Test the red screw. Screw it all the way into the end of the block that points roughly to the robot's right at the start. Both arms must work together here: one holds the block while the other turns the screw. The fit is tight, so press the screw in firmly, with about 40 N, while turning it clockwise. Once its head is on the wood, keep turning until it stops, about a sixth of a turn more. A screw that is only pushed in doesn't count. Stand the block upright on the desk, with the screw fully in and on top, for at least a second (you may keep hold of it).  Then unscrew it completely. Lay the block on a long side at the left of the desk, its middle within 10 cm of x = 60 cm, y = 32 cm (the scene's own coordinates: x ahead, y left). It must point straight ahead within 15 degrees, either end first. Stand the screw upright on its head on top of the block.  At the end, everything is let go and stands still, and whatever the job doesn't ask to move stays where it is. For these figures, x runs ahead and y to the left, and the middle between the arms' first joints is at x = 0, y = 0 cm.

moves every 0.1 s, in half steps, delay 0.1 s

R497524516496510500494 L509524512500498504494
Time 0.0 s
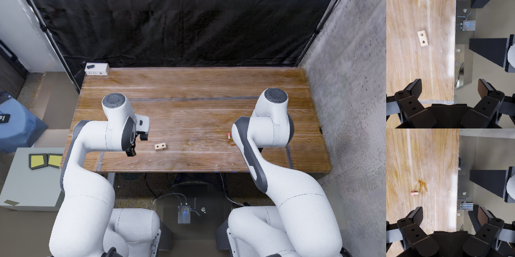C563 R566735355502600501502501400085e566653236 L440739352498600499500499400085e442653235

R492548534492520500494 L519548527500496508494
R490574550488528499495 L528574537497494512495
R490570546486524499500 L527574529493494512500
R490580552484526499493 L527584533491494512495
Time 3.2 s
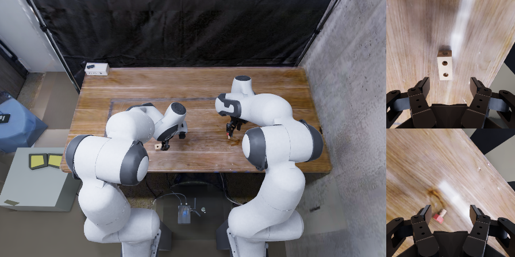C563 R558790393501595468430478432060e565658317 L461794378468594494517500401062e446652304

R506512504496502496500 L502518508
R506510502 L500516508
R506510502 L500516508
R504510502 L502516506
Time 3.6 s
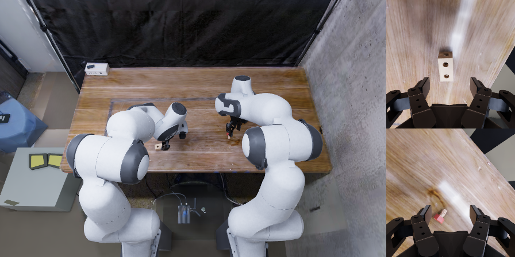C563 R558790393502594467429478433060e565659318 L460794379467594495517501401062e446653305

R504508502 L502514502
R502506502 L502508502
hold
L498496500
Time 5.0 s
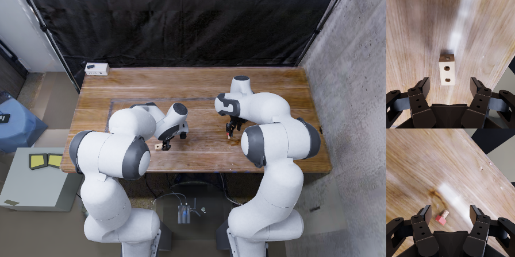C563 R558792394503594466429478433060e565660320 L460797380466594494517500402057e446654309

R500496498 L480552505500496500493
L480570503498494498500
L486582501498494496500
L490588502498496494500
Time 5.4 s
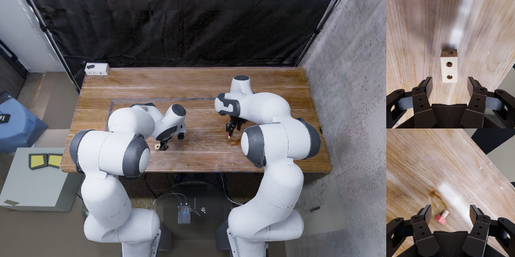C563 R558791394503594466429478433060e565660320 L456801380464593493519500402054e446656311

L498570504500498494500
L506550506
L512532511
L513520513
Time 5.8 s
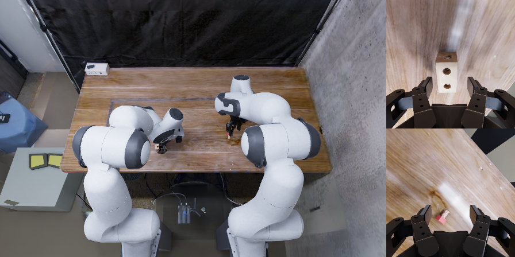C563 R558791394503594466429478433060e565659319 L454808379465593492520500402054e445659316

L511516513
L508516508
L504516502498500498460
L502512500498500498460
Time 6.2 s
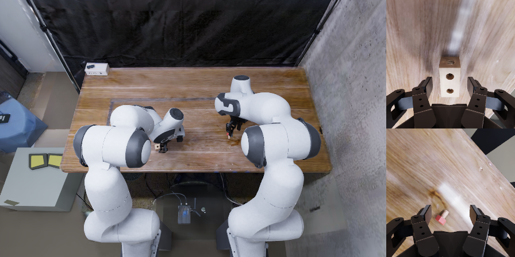C563 R558791393503594466429478433060e565659319 L456809380466594493520500402051e445659317

L500508500498500500460
L500502500500500500464
L500498500500500500472
L500498500500500500472
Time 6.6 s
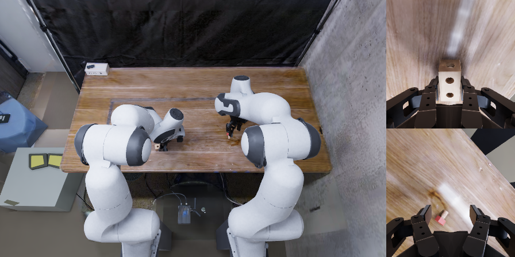C563 R558791393503594466429478433060e565659319 L456810380467594493520500402028e445660318

L500498500500500500472
L498498500
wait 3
R498502506498506498500 L500474500
R495504512494512496500 L500448498
R493506518492516494500 L504424500503500484490
R491506524490518492500 L506402496503500468490
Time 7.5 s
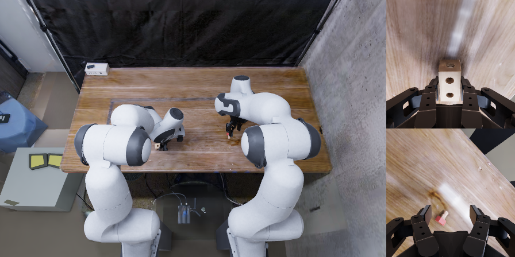C563 R558791393503594465426478436060e565660320 L457808381468594493521500402028e445659316

R489510532488520491500 L518396503506502454490
R488516536486520491500 L524402503508504448490
R488522538486522491500 L538430504510504448490
R490524540486522491500 L552456506510504448490
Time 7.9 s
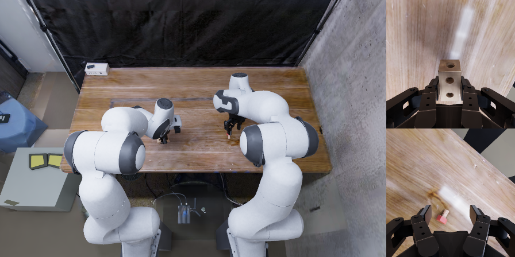C563 R557790395504592461419480444060e564661322 L462796387493600496521498402028e442655309

R490526538486522491495 L566480511510506448490
R488524538486522491495 L569494515510506446490
R486522535486522491494 L569500523510506446490
R486520535486522491500 L569508529510504446490
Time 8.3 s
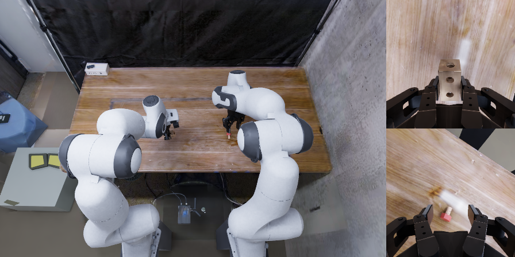C563 R556791398505590456412483455054e563666327 L473793391523597502519498402028e438654309

R484520535486522493500 L570512535510504446490
R484520533486522493500 L576510544511504444490
R484522533486522493500 L580508552511504442490
R485524531486522493500 L582508556513502441490
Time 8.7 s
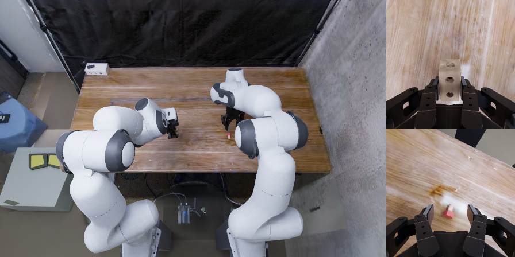C563 R556792401505588453408486463053e562669331 L482794395544590505517497402028e432658314

R483526529486522493500 L579508558513502441490
R483526529486524491500 L582508556513502439490
R483526527486524491495 L576514551513500439490
R485526525486522491495 L570518547515500437490
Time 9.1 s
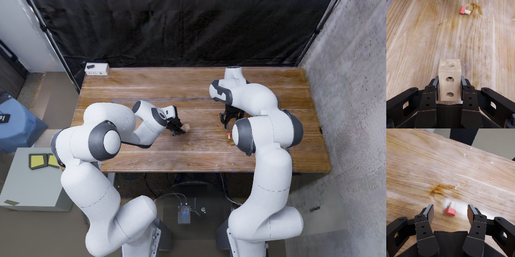C563 R555793403506585448404490473052e561674335 L492795402566575508516497401028e419669323

R485528523488522491495 L556526539515498437490
R487528519488522491500 L545530532517498437490
R487528515488522491500 L533528524517498435490
R487528513486522491500 L525522519517496433490
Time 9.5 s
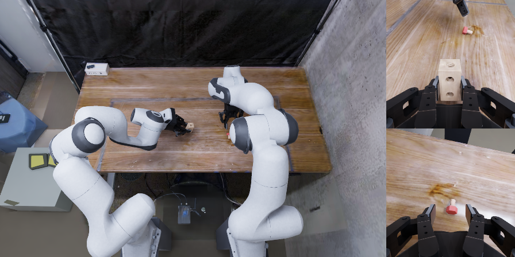C563 R555795404506583444402495482047e560678338 L497802405583555511514498401028e403687330

R487524513488516495500 L521504517512496449490
R487524513490516496500 L515496519512496464490
R487522513490516496500 L515488517509496478490
R489522512490516496500 L515488513508500490490
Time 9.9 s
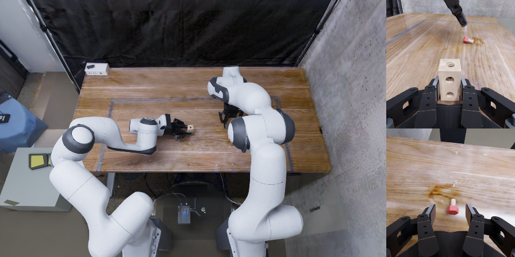C563 R555797404506580441401500490047e559682341 L498807406592537514516497401028e392703332

R489518512492512498500 L514488509508500494490
R489520512494508502500 L512494505508502496490
R487520511496506504500 L512500505508502496490
R488520509496506504500 L512506505508500496490
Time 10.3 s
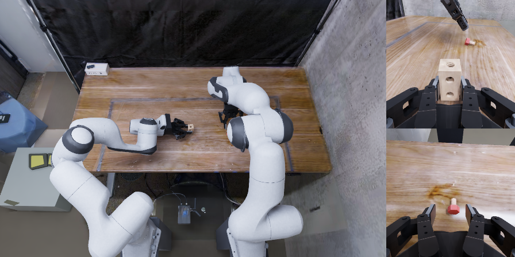C563 R555798404506580440400501492047e559683342 L499807406592536514516497401028e392705332

R488518509496504504500 L510510502508500496490
R488518509496504504500 L510510502506500496490
R488516509496504504500 L510510502506500496490
R488516509496504504500 L510510502506500496490
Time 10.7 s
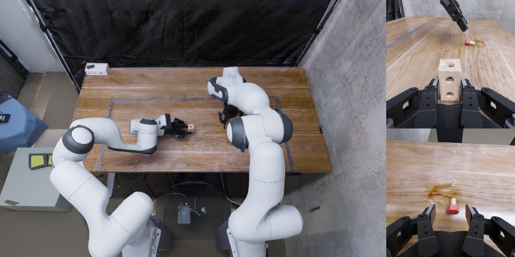C563 R555799404506579440400501492047e559684342 L499807407592536514516498401028e392705332

R490516510496504504500 L508510502506500498490
R490516510496504504500 L508510500506500498490
R492514510 L508510500
R494510510 L508510500
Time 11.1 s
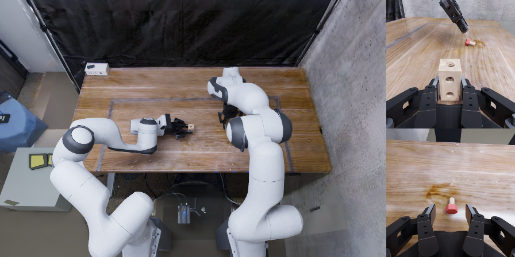C563 R554800405504579438400500494047e559685343 L499807407593535514516498401028e391706332

R498504508 L508510500
R500498504 L508508500
R500494500 L506508500
R500492498 L506508500
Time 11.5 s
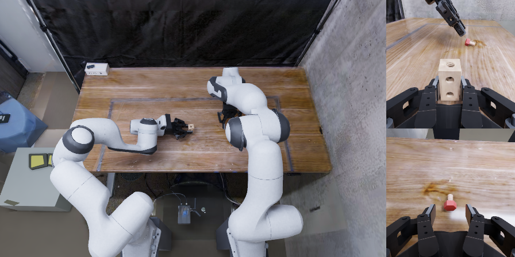C563 R553801406504578438400500494047e559688344 L499807407593535514515499401028e391706332

R500494496 L506508500
R500496496 L506508500
R500496496 L506508500
R500496496 L506508500
R500496496 L506508500
R502496496 L506508500
R502496496 L506508500
R503512488500502500500 L504506500502500500490
R503528478500504500500 L500502500
R503540474
R503550474
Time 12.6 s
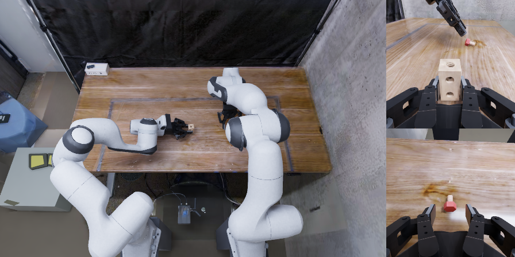C563 R553803404503578437400500495047e559688344 L499807407593535514515499401028e391706332

R503550478
R501550480
R500538490
R500526496
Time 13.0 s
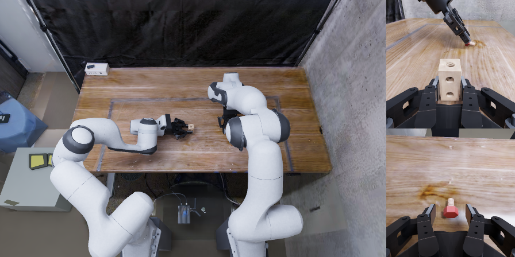C563 R554808400503578437400500495047e559688344 L499807407593534514516499401028e391706332

R498518502
R498514506
R498512506
R498512506
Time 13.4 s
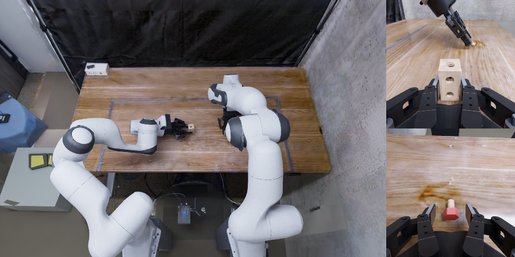C563 R554809400503578437400500495047e559688344 L499807407593534514516499401028e391706332

R498512504502500500460
R498510502502500500460
R498508502500500500460
R498506500500500500471
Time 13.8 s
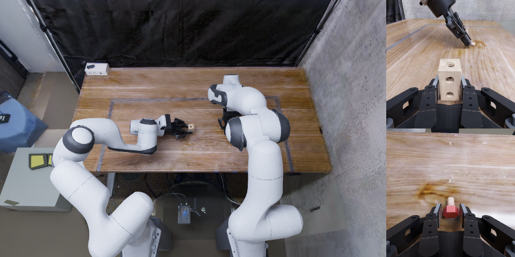C563 R554810401502579438400500496024e559688344 L499807407593534514516499401028e391706332

R500506500500500500476
R500506500500500500476
R500506500500500500476
R500506500
R500506500
R500506500
R500506500
R500484500
R500462500
R496440502507494512490
R494418502515488525490
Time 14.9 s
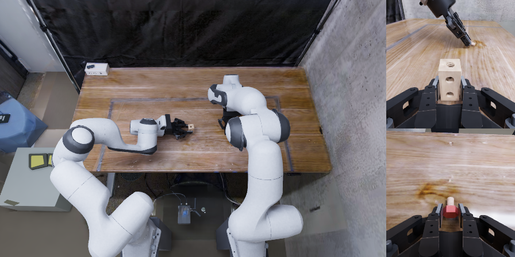C563 R554810401502579438400499495024e559686343 L499807407593534514516499401028e391706332

R484402501522484535490
R476392495526480541490
R461400486528478543490
R449414482530476541490
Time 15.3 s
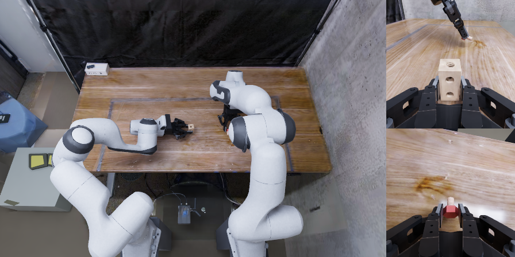C563 R550801404492585448403482486024e561679338 L499807407593534514516499401028e391706332

R439430481532476540490
R435440479532474538490
R433446481532474536490
R435446481534472536490
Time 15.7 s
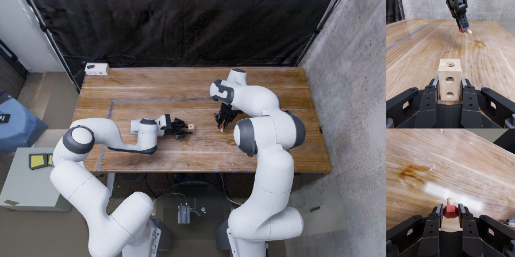C563 R539795405480590461410468471024e562669331 L499807407593534514516499401028e391706332

R437444483537472534490
R439442485537472532490
R439442483539472530490
R439442485539472528490
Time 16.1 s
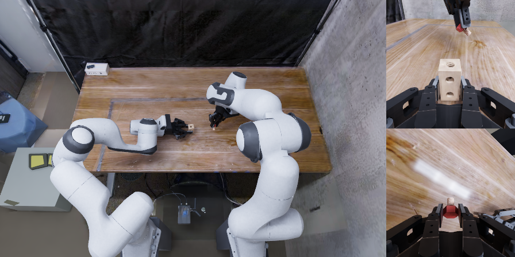C563 R527791406467592477422460452024e563663324 L499807407593534514516499401028e391706332

R439444483541472526490
R439444483543472524490
R439444483543472522490
R439446483545470520490
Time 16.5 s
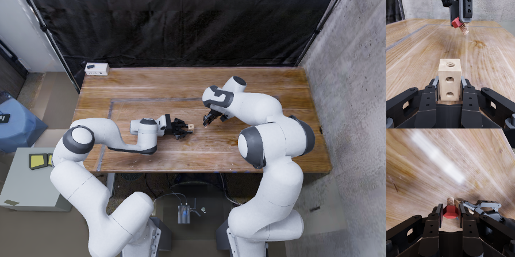C563 R518787406458590490432462437024e562660319 L499807407593534514516499401028e391706332

R441446485545470518490
R441448485547472516490
R443454487547472514490
R447462488547472512490
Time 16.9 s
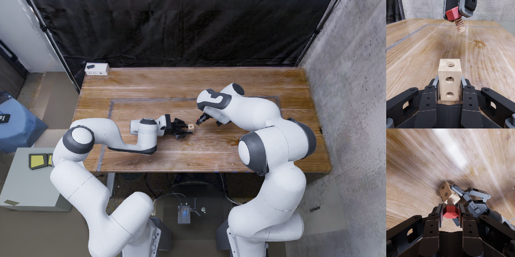C563 R508783407450586505444472422024e561657315 L499807407593534514516499401028e391706332

R467470486536478508490
R477482487536478506490
R484492491540478506490
R490492492532482505490
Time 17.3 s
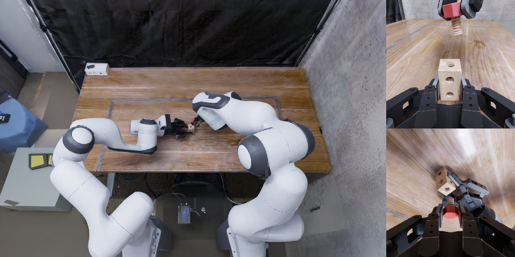C563 R503783406445582517452486414024e561656314 L499807407593534514516499401028e391706332

R492498494532482505490
R492502498532482505490
R490504502534482506490
R490506504524484503490
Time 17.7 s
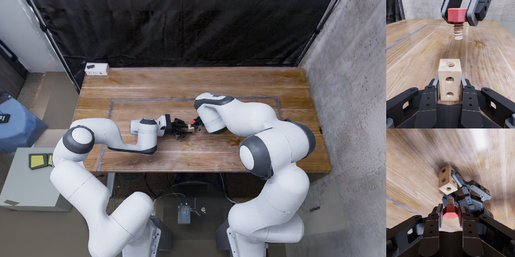C563 R503785405442577526457498410024e562657315 L499807407593534514516499401028e391706332

R490508506514488503490
R488504507508492502490
R483500511508494504490
R481492513508494504490
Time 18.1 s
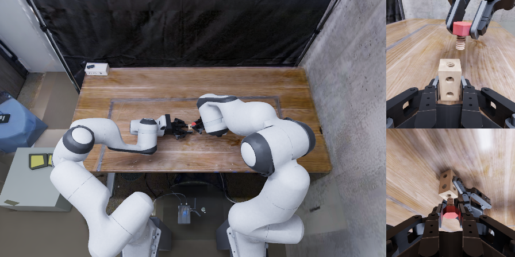C563 R504789403442577527459502409024e563658317 L499807407593534514516499401028e391706332

R481486515508494504490
R483482517508494504490
R483480517508494504490
R483480517508494504490
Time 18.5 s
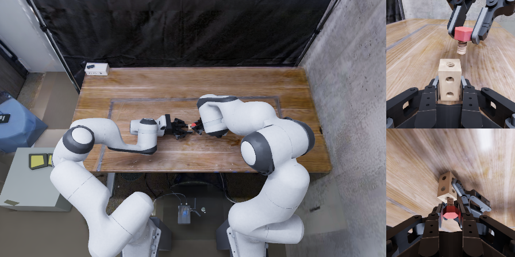C563 R503789404442577527460502408024e563658318 L499807407593534514516499401028e391706332

R485482515506496504490
R490488510504496504490
R494496504
hold
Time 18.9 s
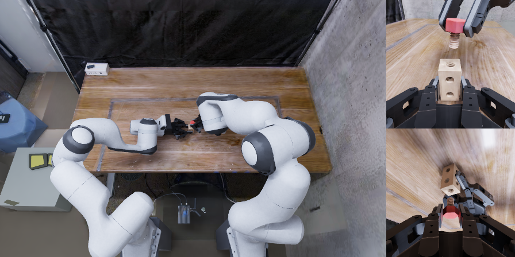C563 R502786406441575529461505408024e563658318 L499807407593534514516499401028e391706332

R498502496
hold
hold
hold
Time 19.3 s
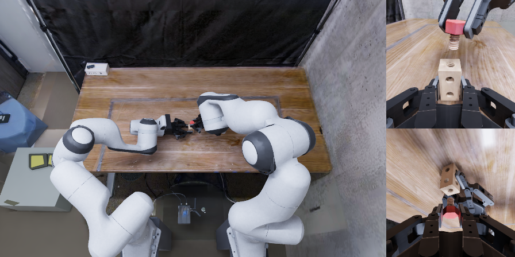C563 R501787406440575528462504408024e564659318 L499807407593534514516499401028e391706332

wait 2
R498506500
R496514500
R496522502
R496528502
R496524504
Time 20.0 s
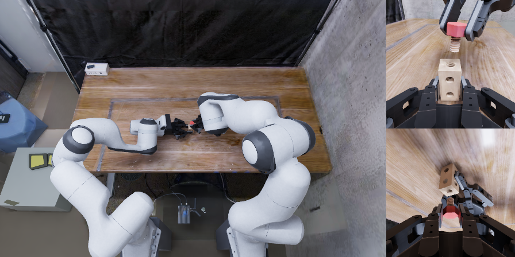C563 R501789405439574528462504407024e564659319 L499807407593534514516499401028e391706332

R498522506
R500518506
R502512506
R502510506
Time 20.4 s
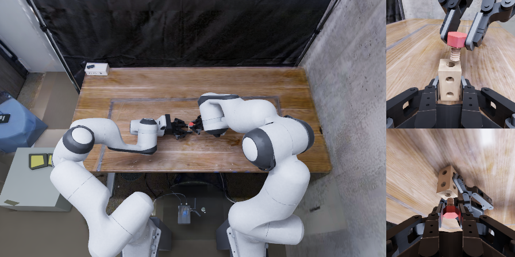C563 R500790405438574527463503407024e564660321 L499807407593534514516499401028e391706332

R504508506
R504508506
R504508506
R504508504
R502508504
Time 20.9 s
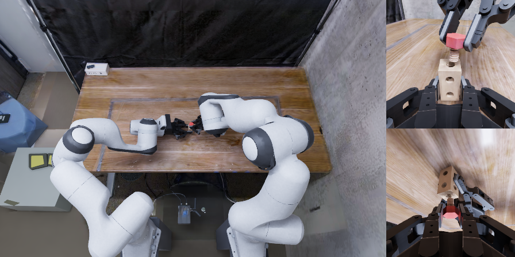C563 R501791405439574528462503407024e564661321 L499807407593534514516499401028e391706332

R500506502
R498504502
hold
R500506502
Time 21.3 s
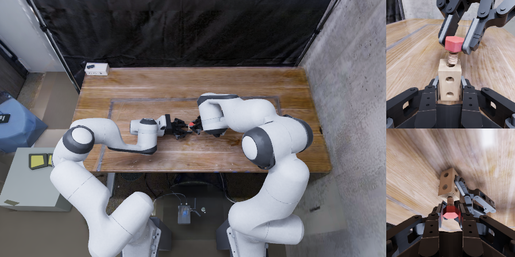C563 R500792406440575528462504408024e564662322 L499807407593534514516499401028e391706332

R502512502
R502518500
R500516500
R500514500
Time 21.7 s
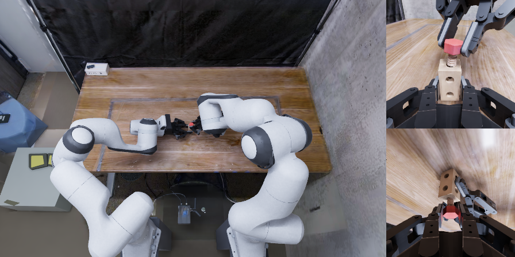C563 R500793406440575528462504408024e564662323 L499807407593534514516499401028e391706332

R500514498
R502510498
R502506498
hold
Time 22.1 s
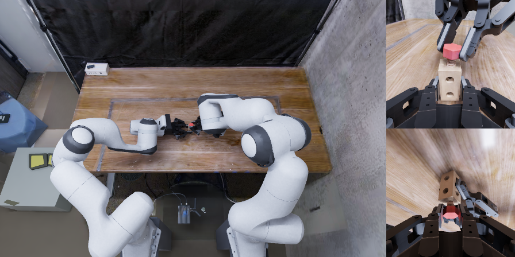C563 R500794406440575528462504408024e564663324 L499807407593534514516499401028e391706332

hold
hold
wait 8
R502500496498500500526
R500500496498500500526
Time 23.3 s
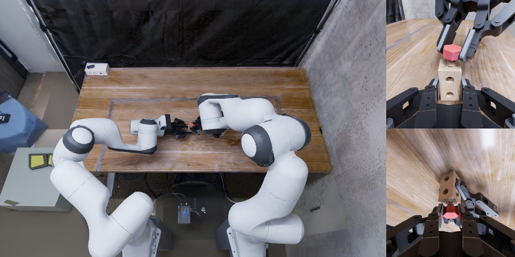C563 R500794406440575528462504408024e564663324 L499807407593534514515499401028e391706332

R500500496498500500526
R500498498500500500517
R496496500
R496494502
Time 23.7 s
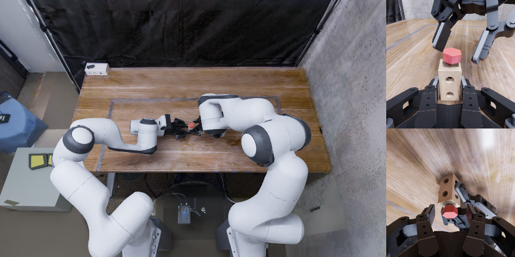C563 R501795406440575528462504408050e564663324 L499807407593534514516499401028e392706332

R496494502
R496494502
R498494502
R498494502
R498494502
R498494502
R498494504497496484500
R496494504493492468500
R494494502490490456500
R492494498488490449500
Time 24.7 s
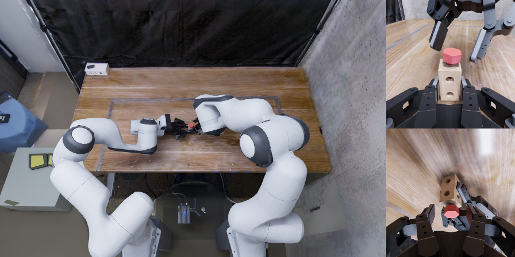C563 R500795407448582523467505406050e560663323 L499807407593534514516499401028e392706332

R496494492488490447500
R504494490486488447500
R511496488484488449500
R514498495482488449500
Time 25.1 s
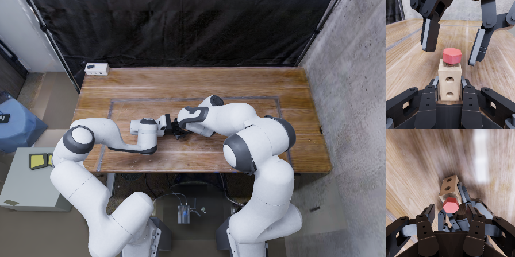C563 R498793406470594514477507403050e549661318 L499807407593534514516499401028e392706332

R512500503482488449500
R508504508482486449500
R505508512492454462500
R503516516499422476500
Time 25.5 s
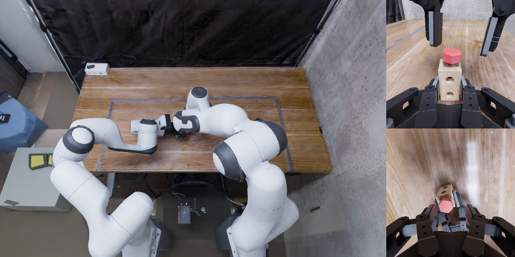C563 R498790405493600504489503401050e543660315 L499807407593534514516499401028e392706332

R507524518501396486500
R513528515500382490500
R513526513500378492500
R510522510502376492500
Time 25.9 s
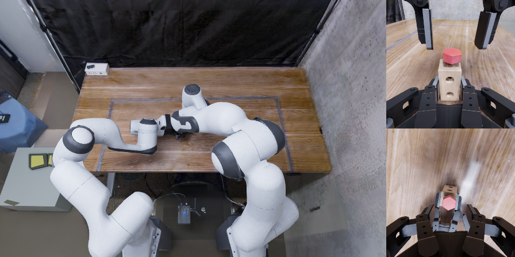C563 R499791406497600504544505410050e543661316 L499807407593534514516499401028e392706332

R506520510502374494500
R502520508502374494500
R500520508500412496500
R502520508498448496500
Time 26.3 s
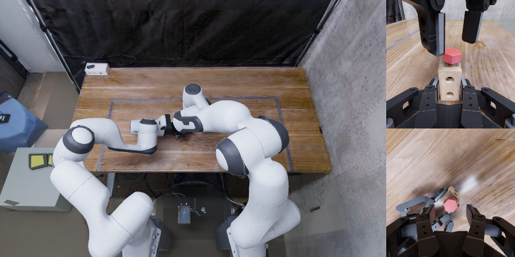C563 R499791406497600504587505451050e546661318 L499807407593534514516499401028e392706332

R502520508498476496500
R502520508498488498500
R500520508498492498500
R502520508
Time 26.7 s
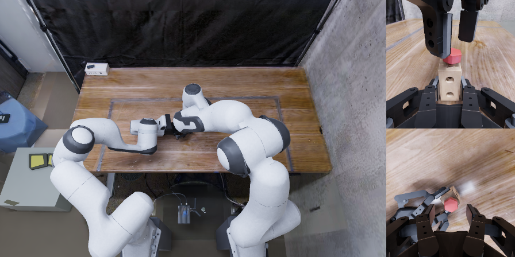C563 R499791406497600504591504459050e546662319 L499807407593534514516499401028e392706332

R502518508
R502514506
R502508504
hold
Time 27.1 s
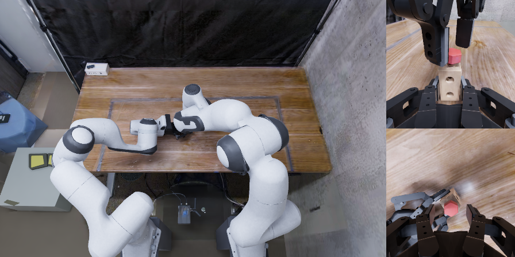C563 R499794407498600503592503461050e546663320 L499807407593534514516499401028e392706332

R498496500
R498494498
R500494496
R502496496
